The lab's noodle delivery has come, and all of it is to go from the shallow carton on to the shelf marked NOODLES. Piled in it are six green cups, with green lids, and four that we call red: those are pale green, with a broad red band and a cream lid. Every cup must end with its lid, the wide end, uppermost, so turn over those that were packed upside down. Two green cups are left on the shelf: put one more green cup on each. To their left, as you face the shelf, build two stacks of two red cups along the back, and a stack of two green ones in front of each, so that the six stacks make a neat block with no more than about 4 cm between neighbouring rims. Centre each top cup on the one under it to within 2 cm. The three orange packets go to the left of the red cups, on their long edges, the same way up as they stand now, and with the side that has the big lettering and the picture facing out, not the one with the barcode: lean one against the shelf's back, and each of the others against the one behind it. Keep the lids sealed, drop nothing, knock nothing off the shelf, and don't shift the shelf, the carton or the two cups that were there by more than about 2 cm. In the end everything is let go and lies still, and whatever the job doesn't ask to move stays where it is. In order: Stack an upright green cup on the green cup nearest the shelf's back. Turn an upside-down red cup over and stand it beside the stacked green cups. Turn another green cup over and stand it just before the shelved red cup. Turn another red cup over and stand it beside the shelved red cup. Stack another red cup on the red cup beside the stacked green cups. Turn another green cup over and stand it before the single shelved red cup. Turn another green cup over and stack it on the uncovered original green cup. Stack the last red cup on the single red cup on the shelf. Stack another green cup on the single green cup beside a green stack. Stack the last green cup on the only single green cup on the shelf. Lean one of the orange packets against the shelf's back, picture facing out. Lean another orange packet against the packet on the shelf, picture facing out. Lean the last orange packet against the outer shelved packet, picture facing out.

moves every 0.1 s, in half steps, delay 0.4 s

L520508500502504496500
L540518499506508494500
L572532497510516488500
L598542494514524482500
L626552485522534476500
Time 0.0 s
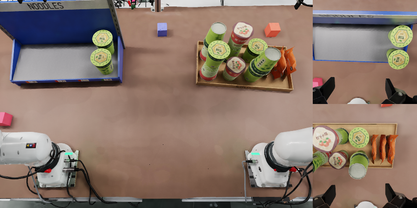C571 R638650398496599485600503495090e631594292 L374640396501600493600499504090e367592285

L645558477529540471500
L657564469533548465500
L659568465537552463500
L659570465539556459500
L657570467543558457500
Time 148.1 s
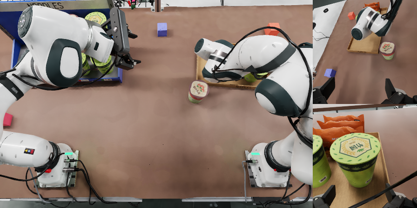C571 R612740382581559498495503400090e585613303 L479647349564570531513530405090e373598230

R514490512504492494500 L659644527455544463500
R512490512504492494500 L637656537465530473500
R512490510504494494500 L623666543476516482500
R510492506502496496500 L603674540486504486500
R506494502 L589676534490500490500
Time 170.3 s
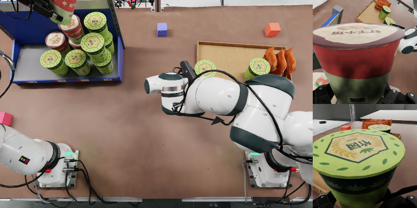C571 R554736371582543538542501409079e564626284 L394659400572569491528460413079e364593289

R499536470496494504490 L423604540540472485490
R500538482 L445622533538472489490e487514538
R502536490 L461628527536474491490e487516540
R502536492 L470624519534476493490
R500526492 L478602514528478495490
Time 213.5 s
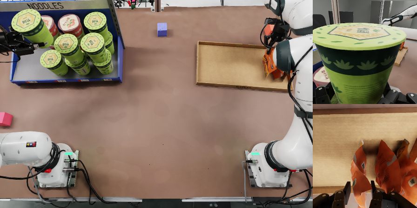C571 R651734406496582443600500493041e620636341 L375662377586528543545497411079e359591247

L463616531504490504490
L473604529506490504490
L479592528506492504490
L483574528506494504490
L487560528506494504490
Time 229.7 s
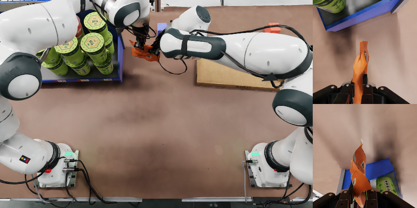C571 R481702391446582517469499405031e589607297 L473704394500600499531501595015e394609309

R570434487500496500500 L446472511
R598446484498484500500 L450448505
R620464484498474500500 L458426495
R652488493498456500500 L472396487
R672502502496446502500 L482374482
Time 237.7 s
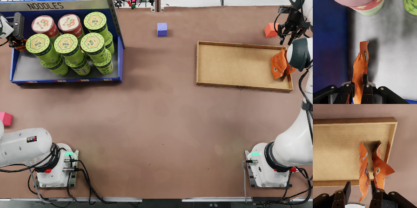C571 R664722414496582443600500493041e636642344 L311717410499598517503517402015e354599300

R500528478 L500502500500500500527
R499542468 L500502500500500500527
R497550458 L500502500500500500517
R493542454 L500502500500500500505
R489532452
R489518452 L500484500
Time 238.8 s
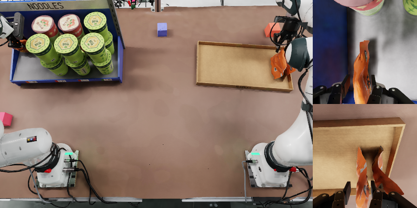C571 R665734409496582442600499491041e634640344 L311717410499598517503517402042e354598299

R496490476 L493468434518500500500
R496490478 L490488416522500500500
R496490476 L490504410522498500500
R497494474 L494512410522498502500
R501502474 L497530432520498502500
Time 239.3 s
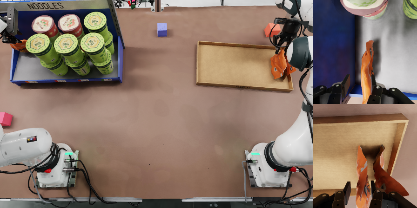C571 R665735408495582443600499491041e633638343 L311706410499597524503524403042e356595293

R504510478 L499546454518500502500
R508514486 L498560480510500502500
R508512494 L498568500
R506506502 L495550534
R504502506 L493536562
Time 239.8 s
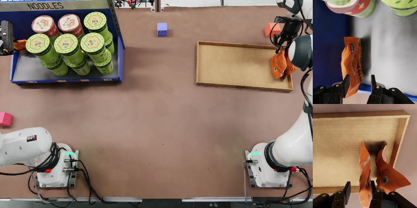C571 R663732406495583444600500492041e632634341 L310708397499593537503537407042e358592281

R502500508 L490520584
R502500508 L488510600
R502500508 L488508602
R502502508 L490508598
R500502506 L492510586
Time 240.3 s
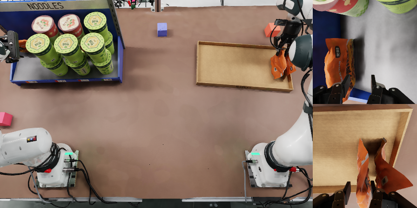C571 R664734404495582443600500492041e632633340 L311716396499592540503540408042e358593285

R500504504 L492510576
R500504502 L493510564
R500506500 L493508556
L493508542
L493508530
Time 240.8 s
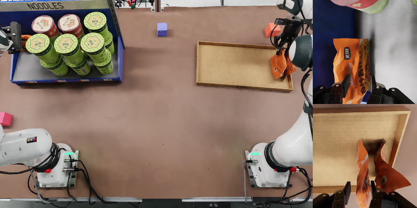C571 R664733405496582443600500492041e632633340 L310716408499591541502541409042e356596294

L494508520
R500496498 L494508518
R500496500 L494508518
L494506516
L494496498
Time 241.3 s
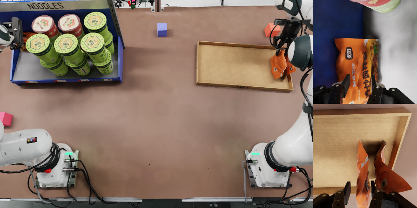C571 R664734405496582443600499493041e632634341 L310717415499591542502542409042e355598299

L494488482
L497466462
L497442444
L499444444
L505432436
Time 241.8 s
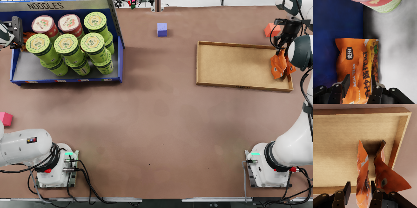C571 R664734405496582443600499493041e632634341 L310717416499592540503540408042e355598299

L511432436
L513436438
L513442444
L511460452
L511468456
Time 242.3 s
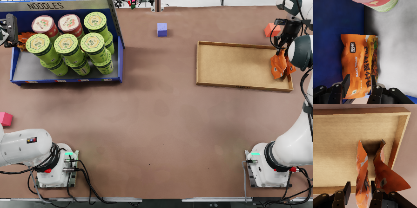C571 R664734405496582443600499492041e632634341 L308709413498592540503540408042e356596293

L509476458
L509476460
L507476460
L507476462
L507476460
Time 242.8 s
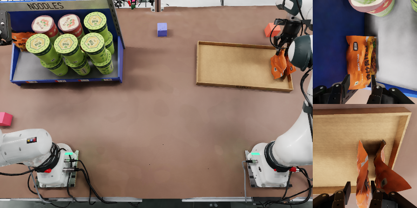C571 R664734405496582443600500492041e632634341 L309701409498591540503540409042e357593285

L507476460
L507480462
L507486464
L507490466
L507494468
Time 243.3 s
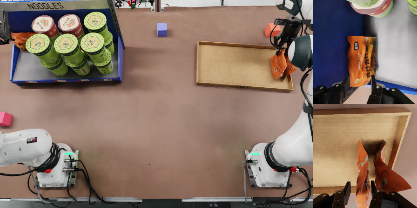C571 R664734405496582443600500492041e632634341 L309697407498592540503540408042e358592283

L507496470
L505494474
L504494480
L502496488
hold
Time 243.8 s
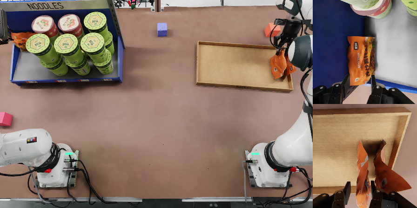C571 R664734405496582443600500492041e632634341 L309696406498592540503540408042e358591280

hold
L498502506
L498502508
L498502508
L498502508
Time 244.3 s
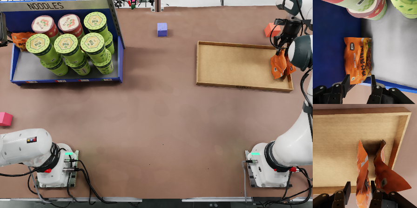C571 R664734405496582443600500492041e632634341 L310695402498592540503540408042e359591277

L498502508
L498502508
L498502508
L498502508
R500498500500500500460 L498502508
R500498500500500500460 L498502508
R500498500500500500460 L512490510500496498500
R500498500500500500476 L526478513500492496500
R500498500500500500486 L546462517498488490500
R500498500500500500486 L562450521498484488500
R500484500500500500486 L578432524496478482500
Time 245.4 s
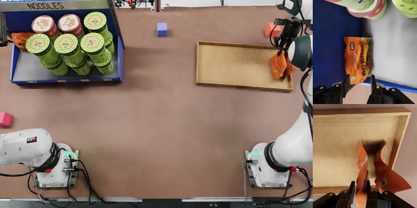C571 R664734405496582443600500492020e632634341 L309695402498592540503540408042e359591277

R500468498 L592420524496472480500
R500444498 L608410522494464476500
R500424496 L618404522493460472500
R496406496 L626406521491454470500
R492398494 L628408521489450470500
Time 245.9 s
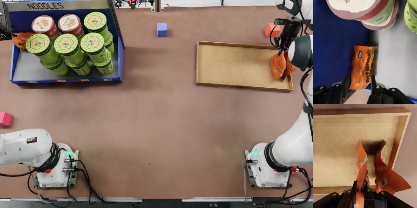C571 R664734405496582443600499492015e632634341 L316690407500592538514538409042e360591278

R468410491 L630416519487446472508
R448426489 L632422519485444472508
R406442484 L636430517483442474508
R372454479 L636436517481440474500
R341460473 L640446517479438476500
